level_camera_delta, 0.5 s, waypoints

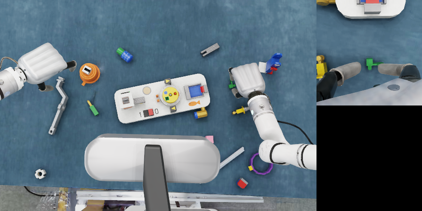R 248 1066 234, -27 96 3, -17 -8 98, 25, tips -1 94 124, -16 117 151, -14 79 81, -30 80 71, -46 83 61. L -273 899 216, 21 96 -21, 72 -1 69, 64, tips 3 78 136, 18 137 150, 18 80 82, 34 81 71, 54 79 71. Camera 1120, 0 99 15, 100 0 0

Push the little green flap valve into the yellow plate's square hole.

R496544499499503500505t500500500i500500500l500500500 L500500500500500500506t500500500i500500500
